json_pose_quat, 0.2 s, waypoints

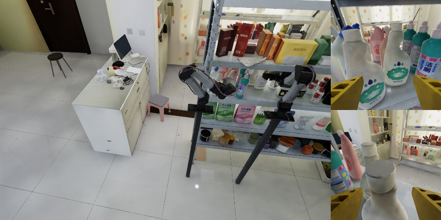R 376 -255 169, 86 49 -15, 50 -87 0, 70. L 137 131 177, 96 -26 -9, -26 -97 -2, 72. Camera -1119 448 1031, 72 10 -69, 14 -99 0
{"right": {"position": [0.376, -0.255, 0.169], "rotation": [0.169, -0.732, -0.194, -0.631], "gripper": 0.070}, "left": {"position": [0.137, 0.131, 0.177], "rotation": [0.081, 0.730, -0.105, 0.671], "gripper": 0.072}}

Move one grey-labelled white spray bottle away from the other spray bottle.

{"right": {"position": [0.380, -0.250, 0.173], "rotation": [0.176, -0.733, -0.199, -0.627], "gripper": 0.069}, "left": {"rotation": [0.081, 0.730, -0.104, 0.671], "gripper": 0.073}}
